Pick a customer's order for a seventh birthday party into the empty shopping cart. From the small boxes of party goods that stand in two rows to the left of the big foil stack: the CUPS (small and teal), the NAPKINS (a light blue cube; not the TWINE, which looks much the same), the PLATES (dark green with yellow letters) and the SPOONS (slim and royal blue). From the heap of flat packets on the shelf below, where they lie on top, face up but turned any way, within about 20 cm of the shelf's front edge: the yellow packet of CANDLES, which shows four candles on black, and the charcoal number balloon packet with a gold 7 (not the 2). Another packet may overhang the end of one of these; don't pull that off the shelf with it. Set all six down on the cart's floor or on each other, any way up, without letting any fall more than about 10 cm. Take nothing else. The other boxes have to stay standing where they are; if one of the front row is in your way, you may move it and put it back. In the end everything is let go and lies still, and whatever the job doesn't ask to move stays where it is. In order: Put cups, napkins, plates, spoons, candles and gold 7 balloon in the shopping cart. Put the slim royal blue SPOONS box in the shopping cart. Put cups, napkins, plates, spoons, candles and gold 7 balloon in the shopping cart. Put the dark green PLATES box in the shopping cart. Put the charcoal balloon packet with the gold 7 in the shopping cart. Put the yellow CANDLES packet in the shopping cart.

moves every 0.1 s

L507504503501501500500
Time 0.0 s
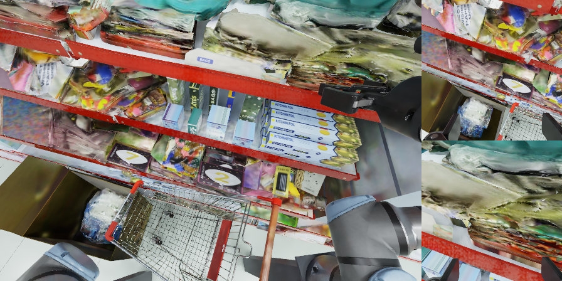C559 R570561319491554584599498512088 L382559298493587549599502512087

L514508506502501500500
L532518512505503499500
L548527517508504499500
L567537521510505498500
L581544523512506498500
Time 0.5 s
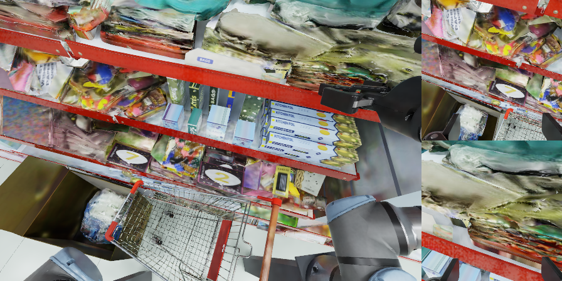C559 R570561319491554584599498512088 L392564302495584554600500509087

L592547523512507498500
L598549521512507498500
L602548519512507499500
L604548517512506499500
L606547516513506499500
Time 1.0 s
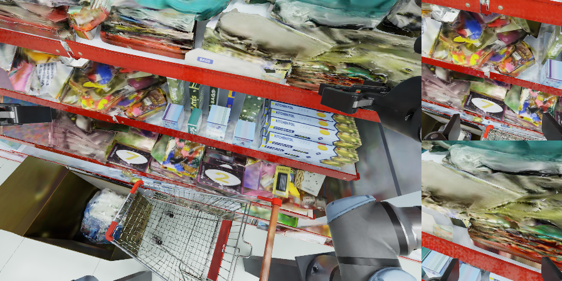C559 R570561319491554584599498512088 L421579309500577564600499502087

L607545515513505499500
L608544514513505499500
L609543512514505499500
L609544511514505499500
L608545509514505498500
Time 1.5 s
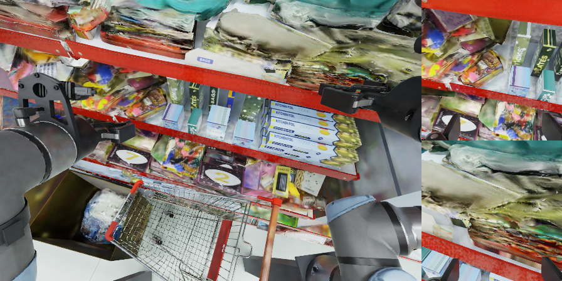C559 R570561319491554584599498512088 L453592314504567574600498496087

L608547506514506498500
L607549504514506498500
L605552501514506498500
L604554499514506498500
L602556498514506498500
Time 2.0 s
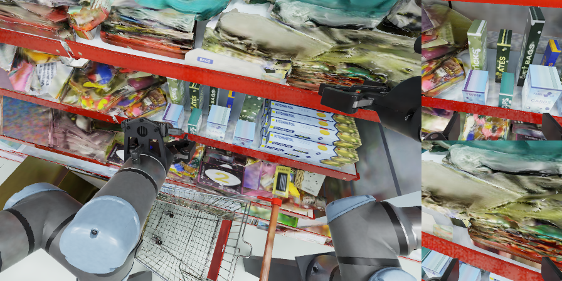C559 R570561319491554584599498512088 L484607316510556583599498490087

L601559496513506498500
L599562495513506498500
L598564495512506498500
L596566497512506499500
L595568499512506499500
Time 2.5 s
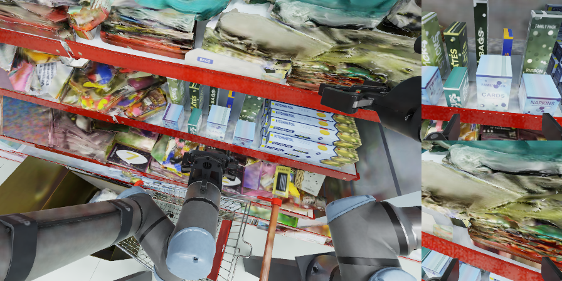C559 R570561319491554584599498512088 L514624316516544588599498483087

L587566507511506500500
L580563515510505500500
L561552520508504500500
L545540523506503500500
L528527518504502500500
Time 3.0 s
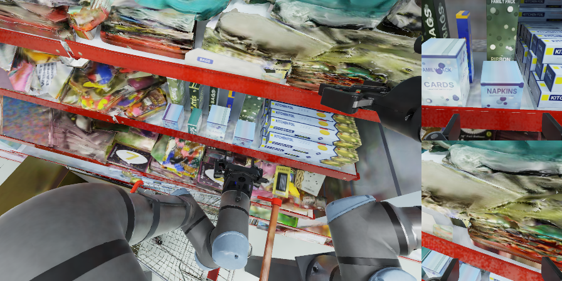C559 R570561319491554584599498512088 L536641320520535591598499478087

L516516512
L508509507
L504504504
L502502502
hold
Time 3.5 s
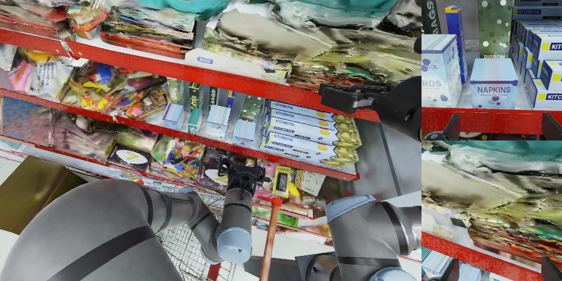C559 R570561319491554584599498512088 L539644323521534592597500477087

hold
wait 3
L498496504
L497492509499499500500
L499494519
L501496528
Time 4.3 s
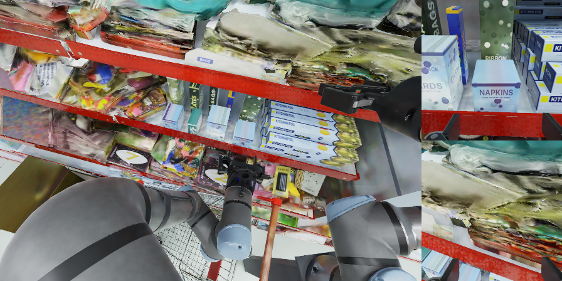C559 R570561319491554584599498512088 L538644325521535592598500478087

L505503537
L508508543
L509515546
L510518548
L509517544
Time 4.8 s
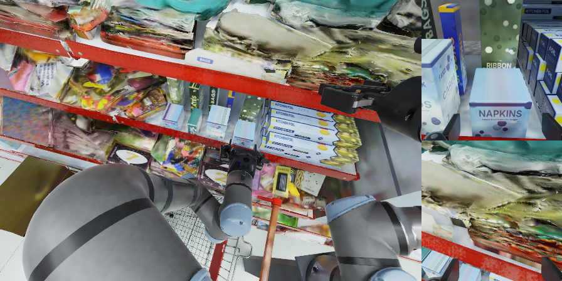C559 R570561319491554584599498512088 L540646337520535592598500478087

L508515538
L506511527500500500460
L504507518500500500460
L502504510500500500460
L501503505
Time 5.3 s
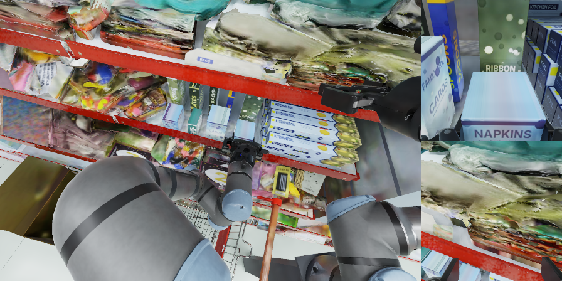C559 R570561319491554584599498512088 L542649345521534592598499478069

L501496502500500501460
L500490500500500501460
L500477498500500501460
L499464497500500500460
L499460497
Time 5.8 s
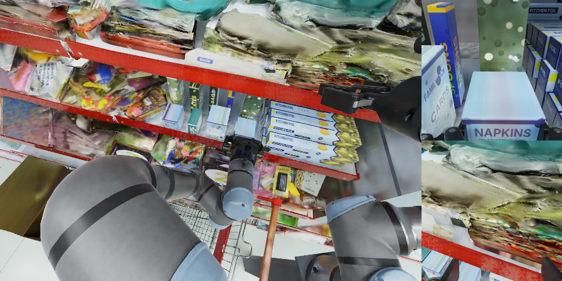C559 R570561319491554584599498512088 L542645345520535592598500478066

L500462496
L500472497
L500481497
L501488498
L501493498
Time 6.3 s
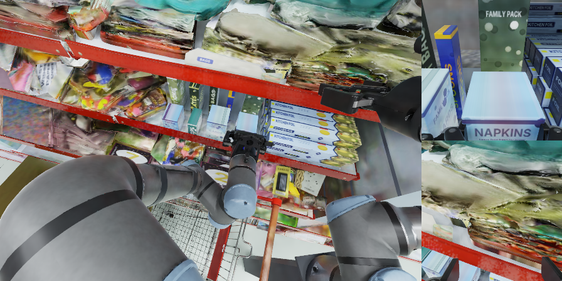C559 R570561319491554584599498512088 L542638345520535592598500478066

L501495498
L501496498
L500497499
L500498499
hold
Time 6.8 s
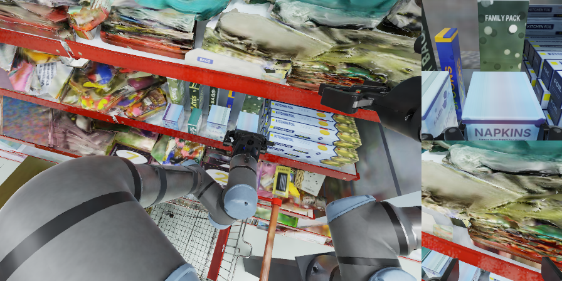C559 R570561319491554584599498512088 L542637345520535592598500478066

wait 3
L498500492
L496500484
L491498464
L487496446
L482495434499500501490
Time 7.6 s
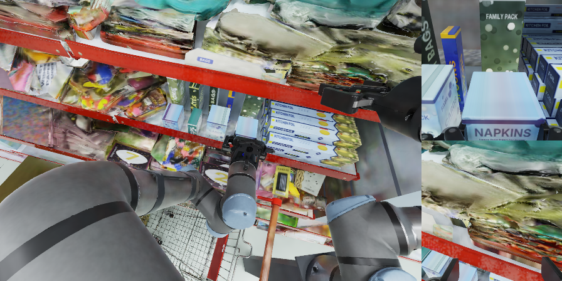C559 R570561319491554584599498512088 L540636337520535592598500478066

L478493427498501501490
L472501432494502504490
L468510438490502506490
L460532450484502511490
L454553459478502515490
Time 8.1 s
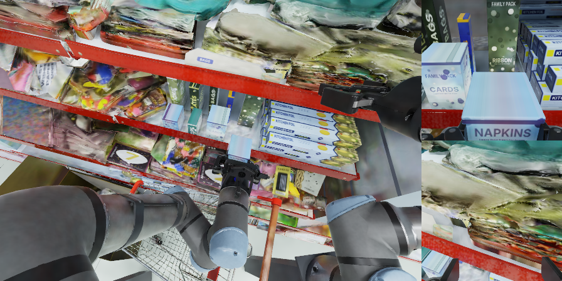C559 R570561319491554584599498512088 L532638318520542588597503477066

L449573470475501519490
L444587478472501521490
L441595484472501521490
L439599487472501521490
L437601488473501521490
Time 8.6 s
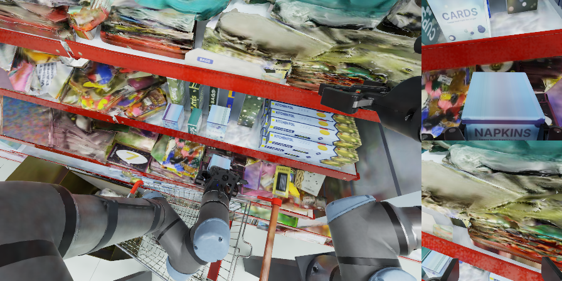C559 R570561319491554584599498512088 L516663312509568573595516473066

L435603487473501520490
L434602485474501519490
L433601484474502518490
L432599481473502516490
L431598479473502515490
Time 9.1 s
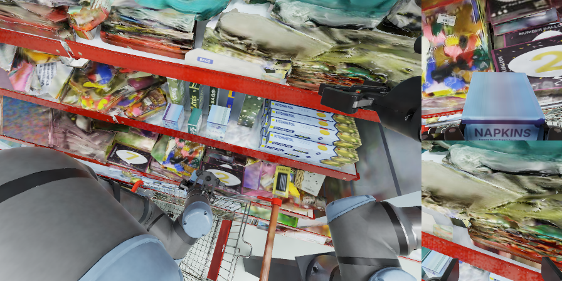C559 R570561319491554584599498512088 L496693308495585552590526466066

L431597476473502513490
L430596474473502512490
L430595473474501510490
L431595473474500509490
L432596474475499506490
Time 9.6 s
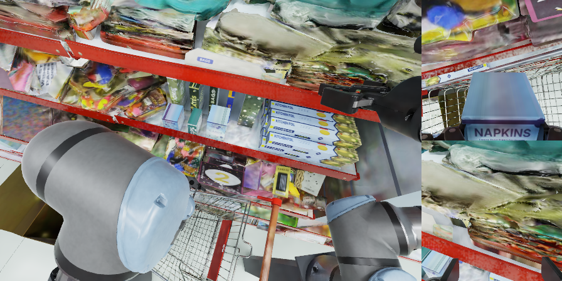C559 R570561319491554584599498512088 L476721301485595528586526457066

L433596475476498505490
L433597475477497503490
L434596474477496502490
L434596471478494501490
L435595467478493500490
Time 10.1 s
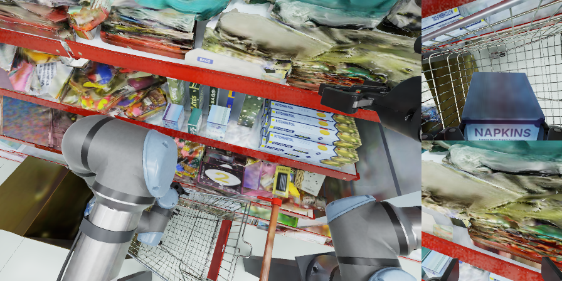C559 R570561319491554584599498512088 L456750294481598504587519455066

L435594463478492499490
L436593459478491498490
L439593456478490497490
L442593454478489496490
L452590457481490496490
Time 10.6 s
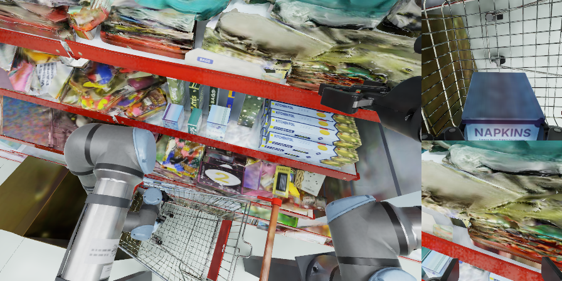C559 R570561319491554584599498512088 L437777283483597480591508460066

L461588462483491496490
L474580472488493497490
L484573480492496498490
L491559488496497499490
L495548492
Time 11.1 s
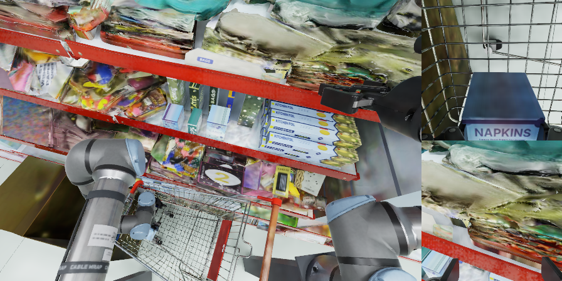C559 R570561319491554584599498512088 L429800275487594468594501466066

L498532495499499499521
L499521496499500500521
L500512497499500500521
L500507497499500500521
L500504497499500500514
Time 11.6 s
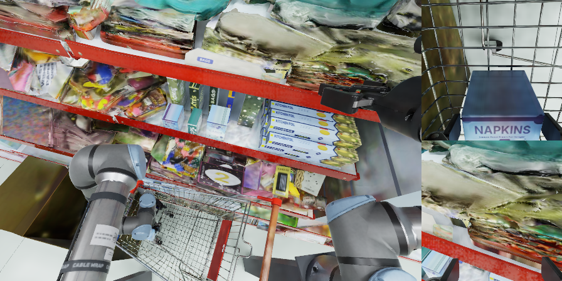C559 R570561319491554584599498512088 L429806275487594468594501466087

L500502497
L500501498
hold
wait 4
L501492503
L502484506
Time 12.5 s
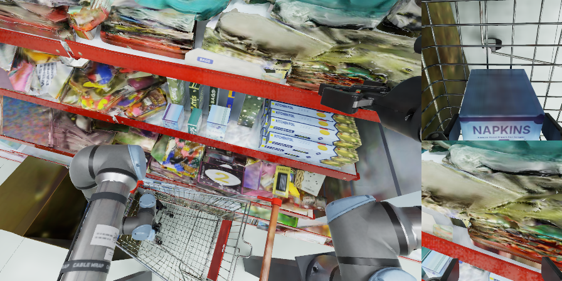C559 R570561319491554584599498512088 L429807274487594467594501466087

L507464514505501499500
L512447523509501499500
L522430534518503497500
L530419543525504496500
L538413551530506496500
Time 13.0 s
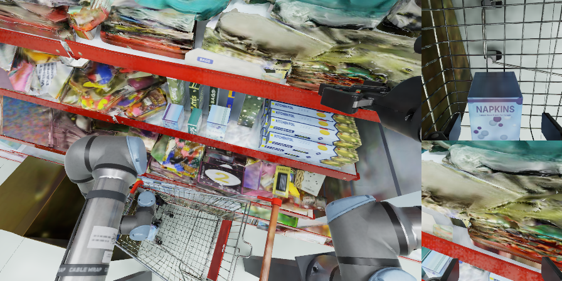C559 R570561319491554584599498512088 L433791281489597479593503464087

L543410556533507496500
L548409558533507496500
L551408559532506496500
L553407557530505496500
L555407555528505496500
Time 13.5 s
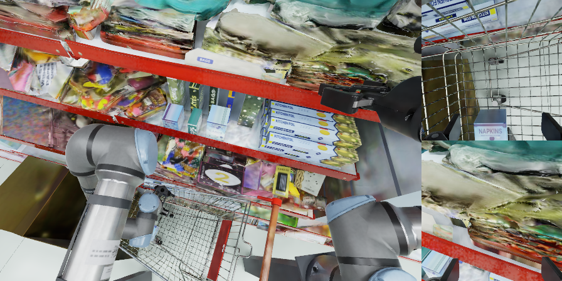C559 R570561319491554584599498512088 L447764298492599512591512461087

L556405551527503497500
L557404548526502497500
L558403544524501497493
L558402541524500496493
L559401539523500496489
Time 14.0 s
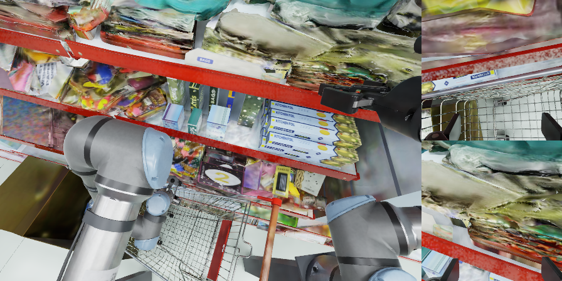C559 R570561319491554584599498512088 L463736313495593537591520463083

L559401537522499495490
L559400535522498494492
L559399533521498493492
L558399531521498492492
L558398529521498491492
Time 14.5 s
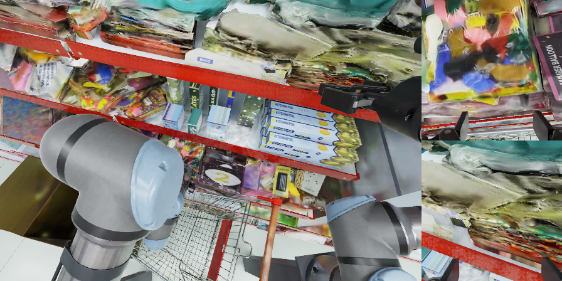C559 R570561319491554584599498512088 L481707323500582557593522469072

L557396526521498490492
L556395524521498489493
L555393520521498488492
L553392518521498487492
L552391515521499487491
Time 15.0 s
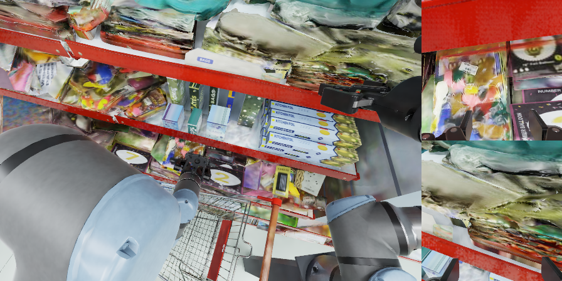C559 R570561319491554584599498512088 L497676330507568573595517475062

L550390514522500486492
L549388514523500486491
L548388514524500485492
L546387517526500484488
L545388519528500484488
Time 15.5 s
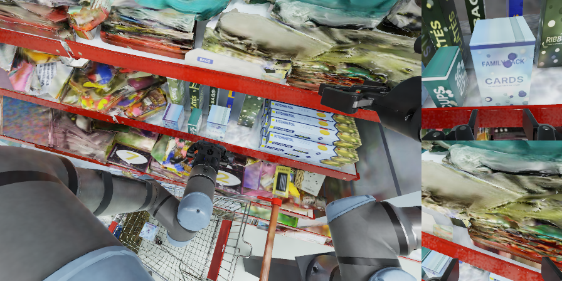C559 R570561319491554584599498512088 L512644335515547587597509479051

L541400527527500485493
L537412533526499486493
L530438540520499490500
L523461546514499493500
L517481545509499496500
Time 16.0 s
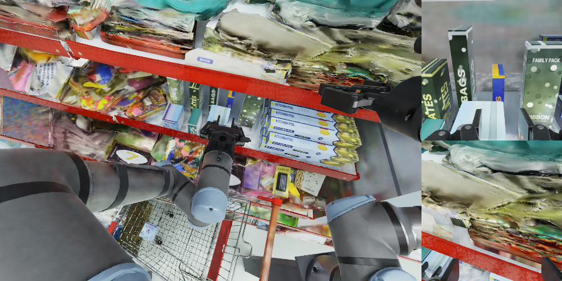C559 R570561319491554584599498512088 L522621345519523596598501481044

L512493543505500497500
L508498532503500498500
L505500521
L502501512
L501501506
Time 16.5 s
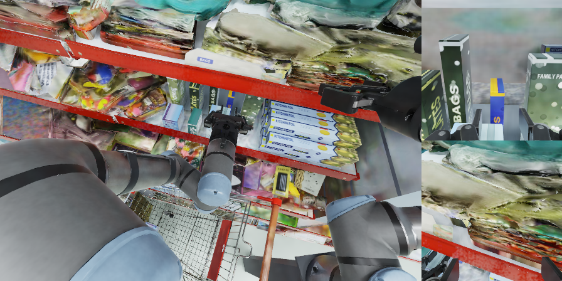C559 R570561319491554584599498512088 L525620354519519596598500481044

L500500503
hold
hold
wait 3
L501501505
L502503511
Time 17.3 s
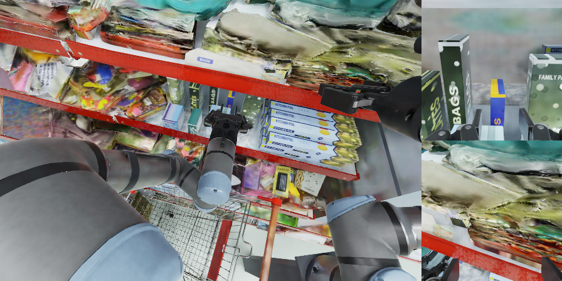C559 R570561319491554584599498512088 L525620355519519596598500481044

L505505524
L507507534
L508508542
L509509547
L508509543
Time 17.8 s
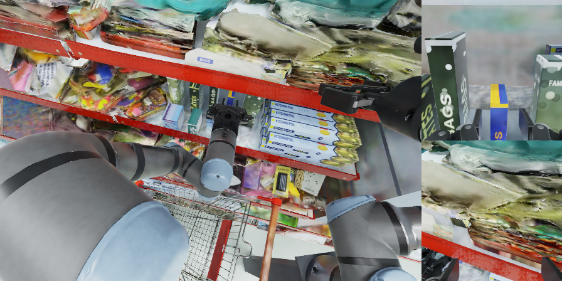C559 R570561319491554584599498512088 L527622365519519596598500481044

L507508538
L505506527500500501460
L503504518500500501460
L502502510500500500460
L501501506
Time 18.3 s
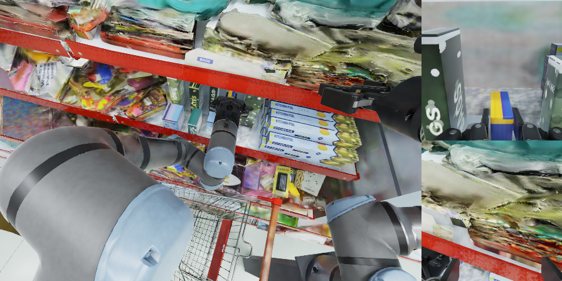C559 R570561319491554584599498512088 L528623372519519596598500481023

L501498501500500500471
L500495498500500500483
L500495497500500500483
L500495496500500500483
L500495496
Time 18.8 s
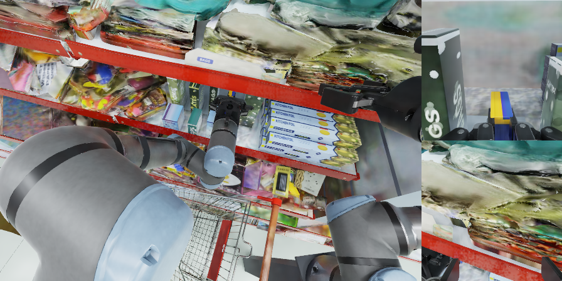C559 R570561319491554584599498512088 L528623373519519596598500481017

L500495497
L500496497
L500497498
L501497498
L501498498
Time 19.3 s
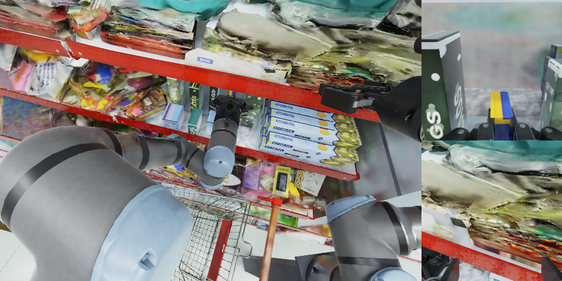C559 R570561319491554584599498512088 L528622372519519596598500481017

hold
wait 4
L503498499503499499490
L507496496507498499490
L512495488508495499490
L515497481508492499490
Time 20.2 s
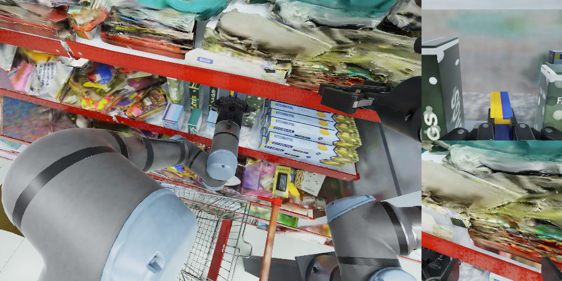C559 R570561319491554584599498512088 L530620371517514597598500482017

L515498474505488500490
L514499468502485500490
L511495461497487500490
L508491456494490501490
L507481446492500501490
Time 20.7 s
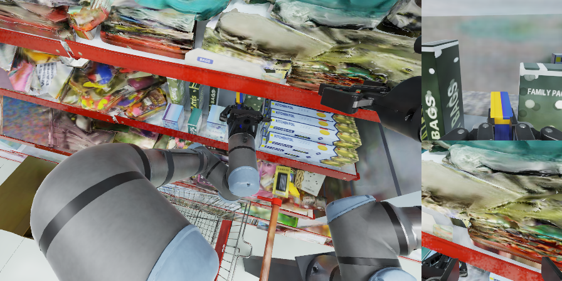C559 R570561319491554584599498512088 L534619361505514599600500495017

L507469438492509501490
L503469431492514501490
L498472426493516501490
L490482423493515502490
L484490421493513504490
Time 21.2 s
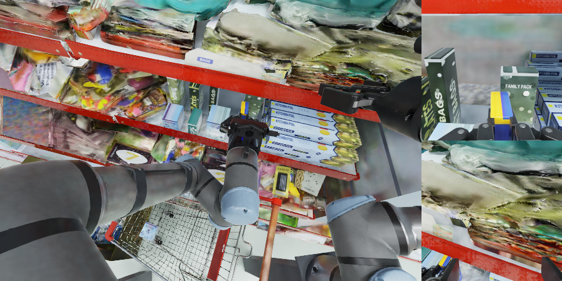C559 R570561319491554584599498512088 L534611341517521596599500483017

L481507428490513509490
L480522435487513514490
L480549446483515521490
L481571454481518527490
L481589463480520531490
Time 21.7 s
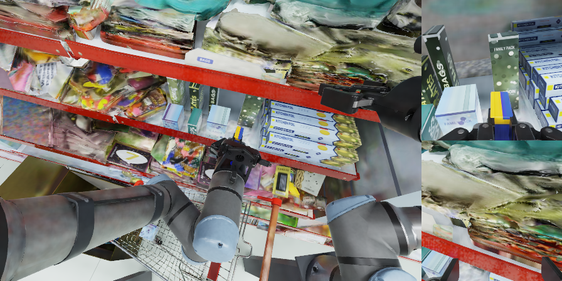C559 R570561319491554584599498512088 L529619322526538589594513467017

L481601471480521533490
L480608476480522533490
L480612479481523533490
L479615480481523531490
L478615480482524530490
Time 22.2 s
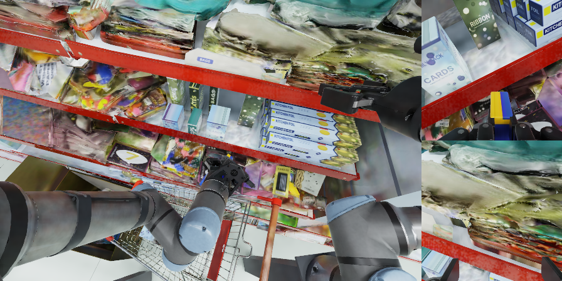C559 R570561319491554584599498512088 L523650315527563573576533443017

L476614478482524528490
L475614477483524527490
L473613475483524525490
L472612473483523524490
L469610471482523523490
